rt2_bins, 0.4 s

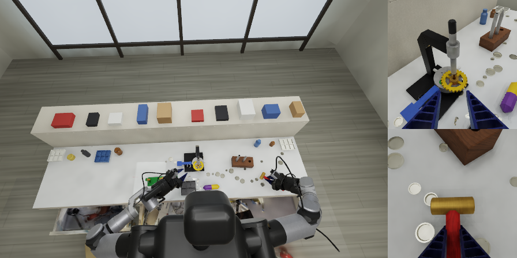R 326 -497 40, 44 49 -75, 77 -63 3, 17. L 361 65 189, 61 -70 -37, -76 -65 0, 34. Camera 31 19 1317, 49 -2 -87, -5 -100 0

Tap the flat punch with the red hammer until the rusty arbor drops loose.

0 144 167 144 127 86 164 255 128 128 128 128 128 128 170
